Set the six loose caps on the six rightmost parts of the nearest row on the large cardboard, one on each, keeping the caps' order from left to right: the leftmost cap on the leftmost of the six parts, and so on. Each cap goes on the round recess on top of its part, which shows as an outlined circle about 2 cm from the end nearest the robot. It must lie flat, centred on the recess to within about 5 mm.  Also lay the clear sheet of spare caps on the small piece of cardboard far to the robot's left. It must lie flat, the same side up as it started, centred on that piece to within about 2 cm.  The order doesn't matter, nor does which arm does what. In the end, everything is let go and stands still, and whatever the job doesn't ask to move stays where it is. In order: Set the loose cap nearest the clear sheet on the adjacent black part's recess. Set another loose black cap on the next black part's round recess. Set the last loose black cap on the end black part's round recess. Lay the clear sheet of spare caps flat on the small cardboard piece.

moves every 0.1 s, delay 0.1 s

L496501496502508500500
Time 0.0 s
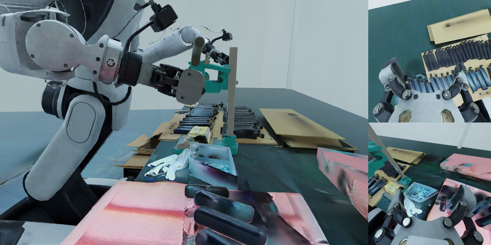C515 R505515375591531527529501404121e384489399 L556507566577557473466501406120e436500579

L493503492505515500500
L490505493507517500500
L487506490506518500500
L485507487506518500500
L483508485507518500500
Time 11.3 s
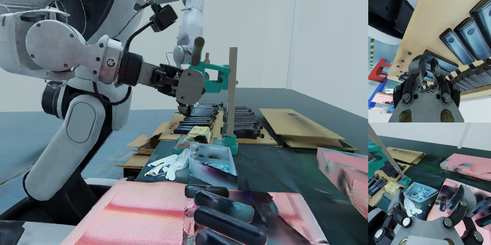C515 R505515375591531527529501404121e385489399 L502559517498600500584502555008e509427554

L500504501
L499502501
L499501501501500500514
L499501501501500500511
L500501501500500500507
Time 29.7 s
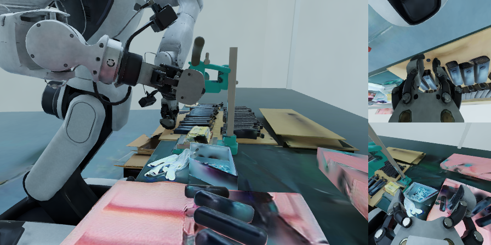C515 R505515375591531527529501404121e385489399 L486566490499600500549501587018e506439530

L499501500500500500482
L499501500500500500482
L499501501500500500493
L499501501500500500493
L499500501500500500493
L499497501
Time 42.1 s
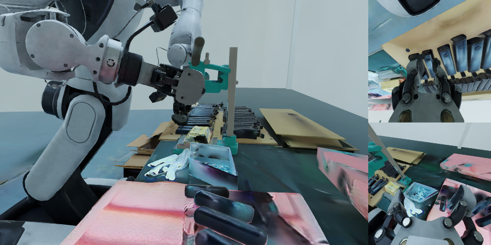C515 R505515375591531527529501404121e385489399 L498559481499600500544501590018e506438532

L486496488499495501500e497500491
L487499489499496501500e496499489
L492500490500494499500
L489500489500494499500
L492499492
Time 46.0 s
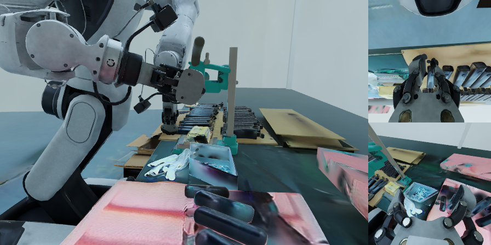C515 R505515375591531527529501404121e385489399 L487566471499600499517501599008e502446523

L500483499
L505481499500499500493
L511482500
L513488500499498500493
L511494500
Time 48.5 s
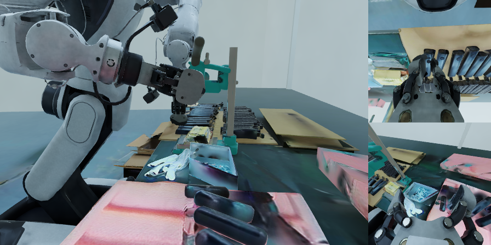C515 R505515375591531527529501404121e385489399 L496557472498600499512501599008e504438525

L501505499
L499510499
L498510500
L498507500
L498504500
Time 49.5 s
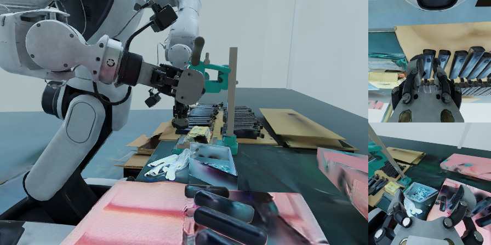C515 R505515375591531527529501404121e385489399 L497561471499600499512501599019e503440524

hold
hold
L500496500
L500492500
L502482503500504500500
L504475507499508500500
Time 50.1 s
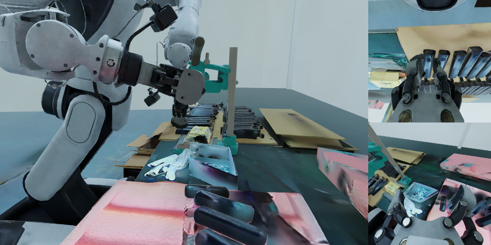C515 R505515375591531527529501404121e385489399 L496558472498600499514501599019e504436526

L509472516499509499540
L511472524500509500540
L512477527500509500540
L512483526500508499540
L507491518501505500530
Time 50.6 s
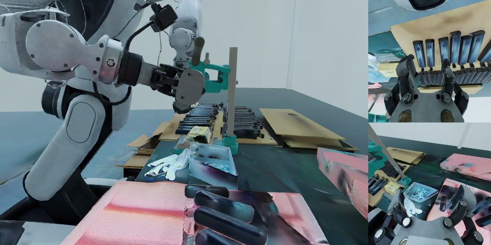C515 R505515375591531527529501404121e385489399 L501546483499600499530502595078e506424532

L506493514500505500514
L506493514500506500500
L507493515500505500500e498485505
L504495508
L504496508501503499500
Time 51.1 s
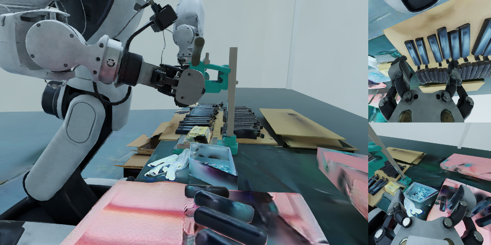C515 R505515375591531527529501404121e385489399 L503543489498600499538502593092e505417535

L502496507500504500500
L503496507500504500500
L503497507500504500500
L502498505
L502498506500504500500
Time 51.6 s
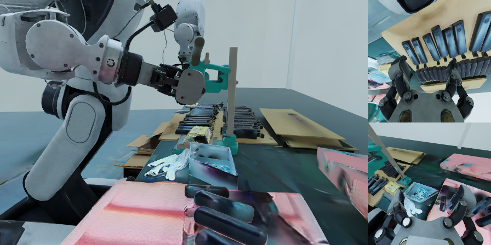C515 R505515375591531527529501404121e385489399 L504542491499600499544502590092e505414536

L502497506500506500500
L502497506501505500500
L502498503
hold
hold
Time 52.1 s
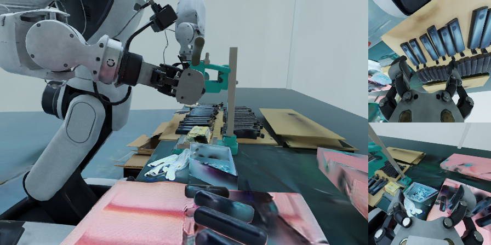C515 R505515375591531527529501404121e385489399 L505541493498600500550501587092e505412537

hold
L499502513
L497504525
L496505535
L495505536
L495506535
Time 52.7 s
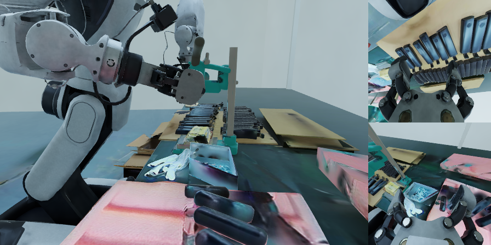C515 R505515375591531527529501404121e385489399 L504543505499600499550501587092e505411543

L495506535
L495506536
L495506537e501500525
L495505537e501501526
L494506536
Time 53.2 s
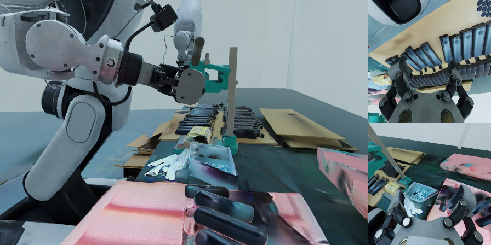C515 R505515375591531527529501404121e385489399 L502546523499600500550501586092e506411553

L493506536
L494506537
L495506537
L495505534
L495507534
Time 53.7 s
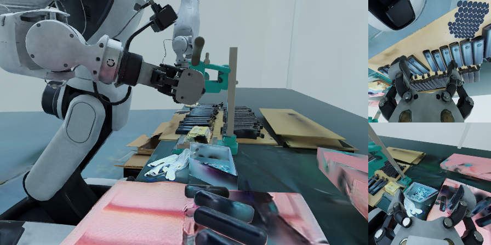C515 R505515375591531527529501404121e385489399 L500549539499600500550501586092e505411562

L495509535
L495507527
L495508526
L496510527
L496508522
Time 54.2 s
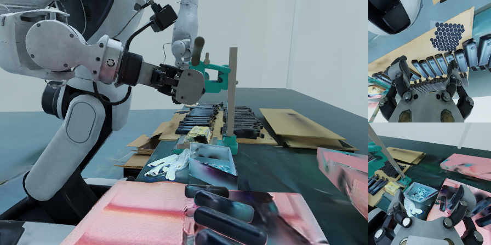C515 R505515375591531527529501404121e385489399 L498553555499600499550501586092e505413568

L497506517
L498506516
L497507517
L498504509
L498503507
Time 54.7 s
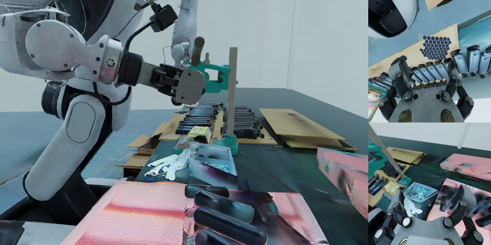C515 R505515375591531527529501404121e385489399 L497555562499600500550501587092e504415571

L499504508
L498504509
L498503507
L499503505
L499503505
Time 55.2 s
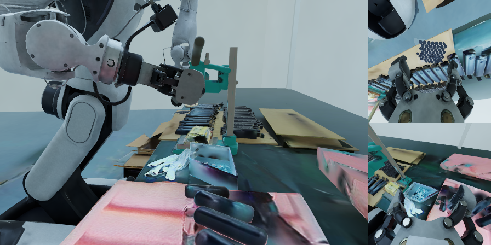C515 R505515375591531527529501404121e385489399 L496557565498600500550501587092e504416573

L499503506
L498503506
L499502504
hold
hold
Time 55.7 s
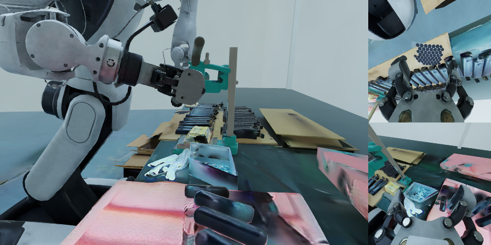C515 R505515375591531527529501404121e385489399 L496558567499600500550501587092e505418573

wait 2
L499509500
L498517500
L498518499
L499516499
L501511498
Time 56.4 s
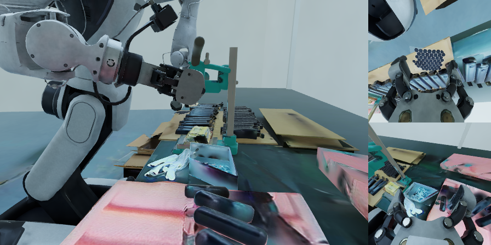C515 R505515375591531527529501404121e385489399 L495564568498600500550501587092e505423573

L500507498
L501503498
hold
L501500499500500500473
L500500499500500500473
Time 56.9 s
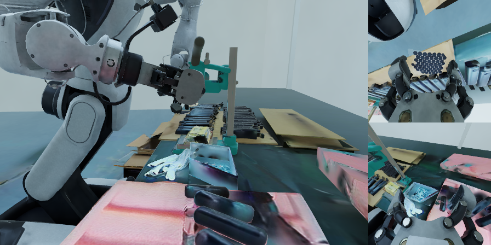C515 R505515375591531527529501404121e385489399 L496566568498600500550501587082e506425573

L500500499500500500483
L500500499500500500484
L500500499500500500484
L500500499500500500484
L499497501
L497495502
L498487503
L498481503
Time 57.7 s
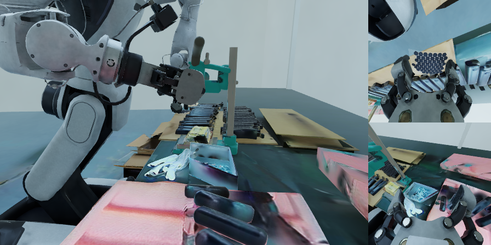C515 R505515375591531527529501404121e385489399 L495564567498600500550501587082e505423574

L502479510500497500490
L503479517500493500490
L506485527500492499490
L507491533500493499490
L507495534501494500490
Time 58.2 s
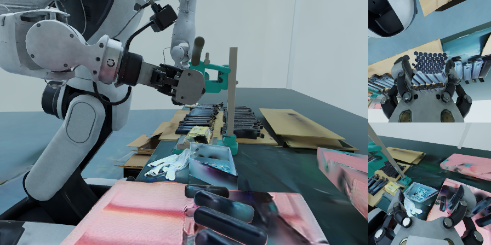C515 R505515375591531527529501404121e385489399 L496556575498600499543502590082e502415578

L508497535501495500490
L508499536500495499490
L507499537500494499490
L507499537500493500490
L508499538501493500490
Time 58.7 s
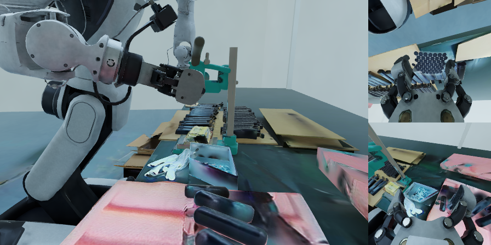C515 R505515375591531527529501404121e385489399 L499555593498600498533502595081e498414586

L508499534501495499490
L507500533501494499490
L506500536500493500490
L504500527500495500490
L504502527501494500490
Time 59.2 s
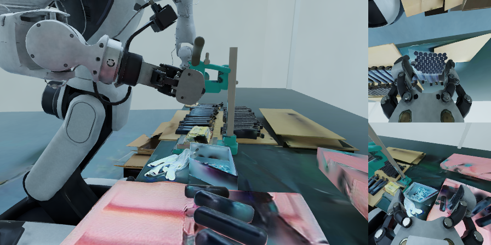C515 R505515375591531527529501404121e385489399 L502555608499600498524502597081e495415592

L504503527500493500490
L503502522501495500490
L502503518501495500490
L502504516500494500490
L502503516500495500490
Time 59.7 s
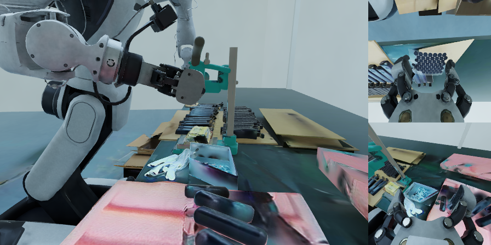C515 R505515375591531527529501404121e385489399 L504556619499600499513501599081e493419596

L502502509
L502502507500497500490
L501502507499496500490
L501502508500496500490
L501502507500496500490
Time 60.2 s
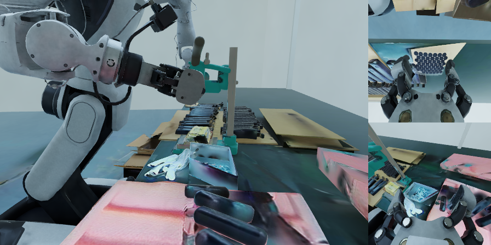C515 R505515375591531527529501404121e385489399 L504557623498600499507501600081e492421598

L502501505
L501501505500496500490
L501502506500494500490
L501502506500495499490
L500501503
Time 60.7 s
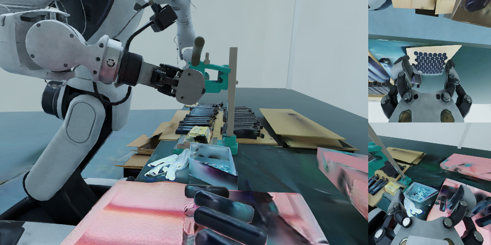C515 R505515375591531527529501404121e385489399 L505558626499600499500501600081e491422599

hold
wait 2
L499506501
L497513502
L497514502
L498513501
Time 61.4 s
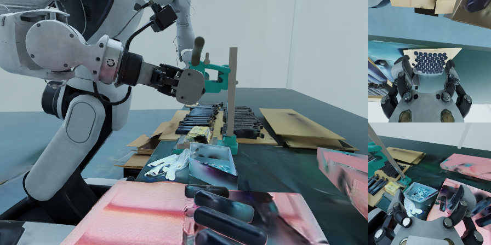C515 R505515375591531527529501404121e385489399 L504562627499600499499501600081e491425600

L500508500
L500504501
L500502501500500500514
L500501500500500500512
L500500500500500500509
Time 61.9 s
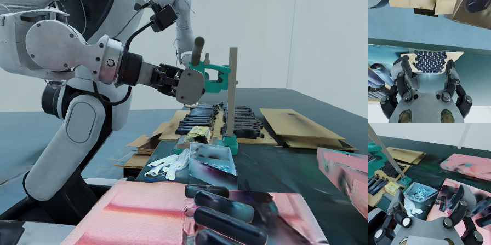C515 R505515375591531527529501404121e385489399 L504564627499600499499501600087e491428600

hold
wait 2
L500492500
L500485500
L500474501500500500513
L499466501500500501513
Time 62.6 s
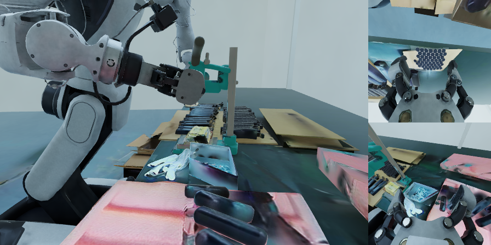C515 R505515375591531527529501404121e385489399 L504559627499600499499501600097e490422600

L501462501500500500523
L502462500500500500517
L500469500500500500510
L501477501
L499488501
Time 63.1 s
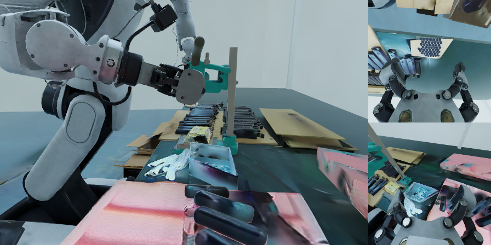C515 R505515375591531527529501404121e385489399 L504544626499600498498502600119e488410598

L500496501
hold
hold
hold
hold
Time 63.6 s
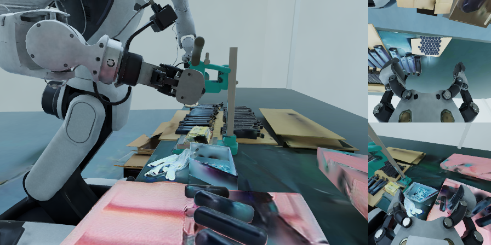C515 R505515375591531527529501404121e385489399 L505542627499600498498502600119e487408598

hold
hold
hold
hold
hold
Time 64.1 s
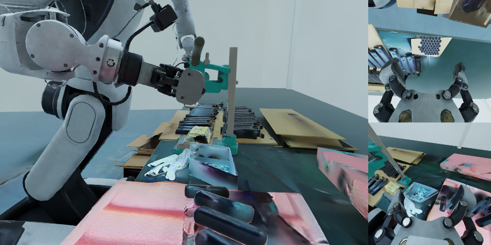C515 R505515375591531527529501404121e385489399 L505542627499600498499502600119e487408598

hold
hold
hold
hold
hold
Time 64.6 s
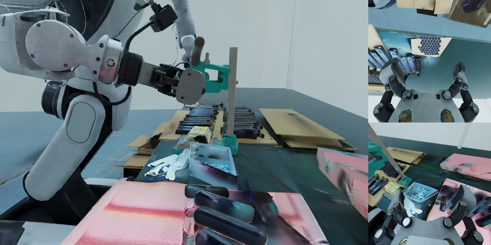C515 R505515375591531527529501404121e385489399 L504542627499600498499502600119e487408598

done
